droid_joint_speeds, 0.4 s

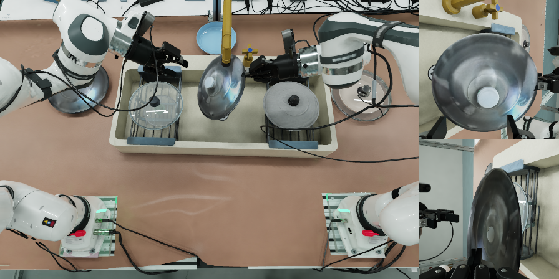R joints 29 -3 3 -134 96 129 -39, 427 -69 329, 4 94 -35, 0 -35 -94, 4. L joints -19 -7 -6 -128 -62 123 13, 437 135 345, -5 -77 -64, -2 -64 77, 71. Camera -38 30 1035, 32 1 -95, 0 -100 -2

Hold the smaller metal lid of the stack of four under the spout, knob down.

[0.05, 0.00, -0.04, 0.00, 0.02, 0.00, 0.00, 1.00, 0.00, 0.00, 0.00, 0.00, 0.00, 0.00, 0.00, 0.21]
